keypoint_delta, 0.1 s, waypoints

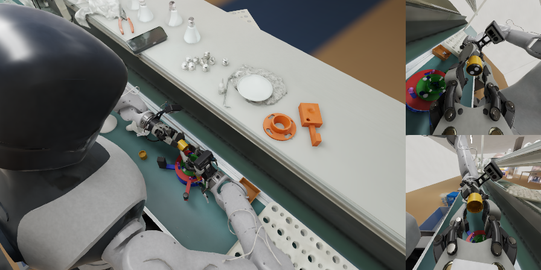R -66 795 421, -70 -20 68, 70 1 72, 36. L -94 793 445, 78 0 -62, -44 -70 -56, 35. Camera 1065, 0 85 52, 100 0 0

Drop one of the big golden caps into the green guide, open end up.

R499500500526501527476500475 L500500500491488488507514507
